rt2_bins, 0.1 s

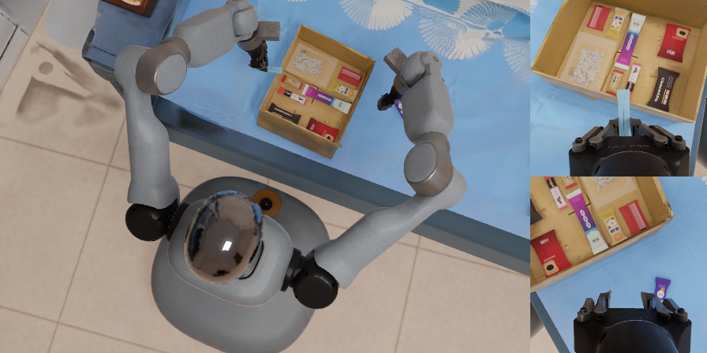R 575 -234 116, -1 10 -100, 87 -49 -6, 47. L 538 138 139, 4 -23 -97, -96 -29 3, 16. Camera -54 -100 1737, 17 7 -98, 38 -93 0

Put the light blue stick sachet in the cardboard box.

0 135 116 120 127 124 119 141 124 112 129 128 128 111 232
